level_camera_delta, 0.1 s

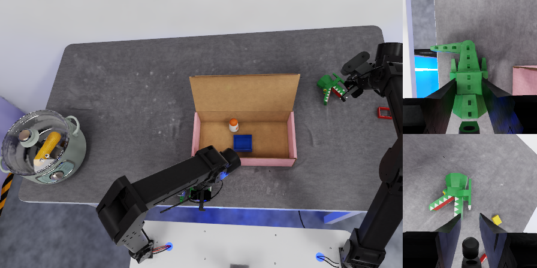R 386 834 523, -9 85 51, 82 -23 53, 26. L -127 897 213, -32 95 4, 6 -2 100, 36. Camera 944, -12 91 40, 99 13 0

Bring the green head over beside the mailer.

R499507505500501499501 L491503495497499504464
